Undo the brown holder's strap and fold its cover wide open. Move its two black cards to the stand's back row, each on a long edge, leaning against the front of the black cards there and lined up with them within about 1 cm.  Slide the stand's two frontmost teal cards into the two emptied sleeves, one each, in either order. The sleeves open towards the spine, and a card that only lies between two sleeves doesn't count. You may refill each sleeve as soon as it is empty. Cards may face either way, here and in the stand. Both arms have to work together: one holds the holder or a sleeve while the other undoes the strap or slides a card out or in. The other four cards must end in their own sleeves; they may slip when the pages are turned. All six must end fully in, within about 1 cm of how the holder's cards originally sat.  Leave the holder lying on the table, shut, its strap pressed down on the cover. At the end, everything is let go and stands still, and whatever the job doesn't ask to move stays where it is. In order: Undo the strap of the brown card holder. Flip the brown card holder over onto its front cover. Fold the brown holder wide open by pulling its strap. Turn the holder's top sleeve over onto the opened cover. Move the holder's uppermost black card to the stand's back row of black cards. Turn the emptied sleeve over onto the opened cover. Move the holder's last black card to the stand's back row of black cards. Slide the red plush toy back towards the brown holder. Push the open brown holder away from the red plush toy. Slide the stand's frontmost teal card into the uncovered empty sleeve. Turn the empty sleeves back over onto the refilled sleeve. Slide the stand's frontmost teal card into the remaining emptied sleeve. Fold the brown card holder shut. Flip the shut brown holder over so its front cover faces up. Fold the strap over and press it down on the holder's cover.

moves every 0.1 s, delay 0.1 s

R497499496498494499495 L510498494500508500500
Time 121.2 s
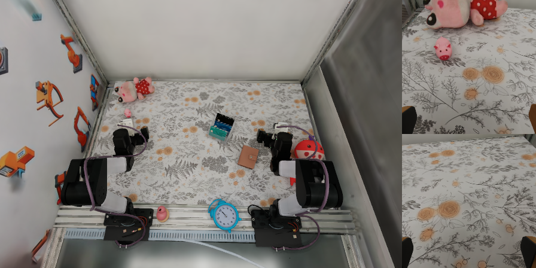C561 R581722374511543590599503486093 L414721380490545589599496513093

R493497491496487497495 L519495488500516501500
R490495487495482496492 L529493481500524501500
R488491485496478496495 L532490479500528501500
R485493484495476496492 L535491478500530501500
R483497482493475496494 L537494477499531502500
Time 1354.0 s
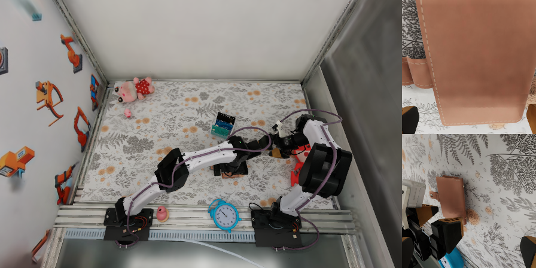C561 R563715343430572501572570498092 L527735325496600497600505507089

L508497504502500496500
L507497504502500496500
L506497503502500497500
L504497502
L503497501
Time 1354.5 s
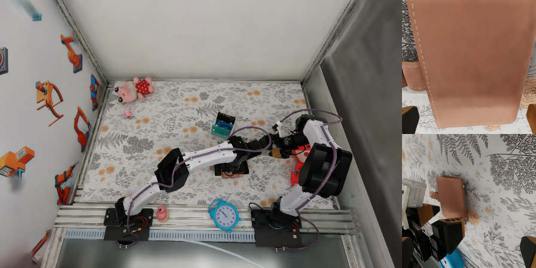C561 R563715343430572501572570498092 L529735326497600498600503507089

L503497501
L503497501
L502497502
L502497502
L502497502
L502497502
L502497502
L502497502
L502497502
L502502502
L502507502
L502510502
L501508501
L501508501
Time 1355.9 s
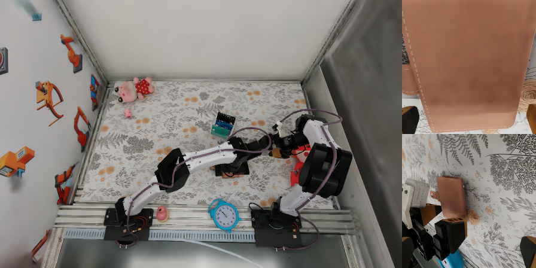C561 R563715343430572501572570498092 L530737326499600499600501507089

L500510501
L499513500
L499512500
L499512501
L499509501
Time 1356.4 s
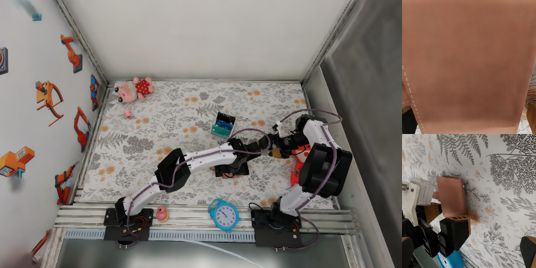C561 R563715343430572501572570498092 L530739326499600499600501507089

L499507501
L499506500
L499506500
L499505500
L499506500
L499505500
L499505500
L499505500
L499506500
L499505500
L499505500
L499505500
L499503500
L499501500
L499501500500500501495
L499502500500500501495
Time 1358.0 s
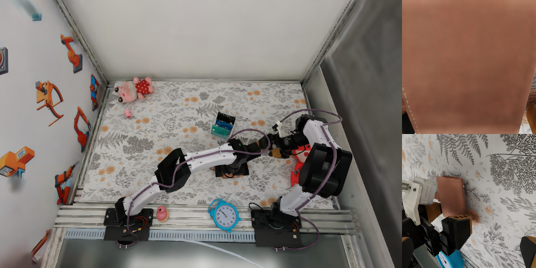C561 R563715343430572501572570498092 L530740326500600499600500507088

L499501500500500501492
L499501500500500501492
L499502500500500501492
L499502500500500501492
L499502500500500501492
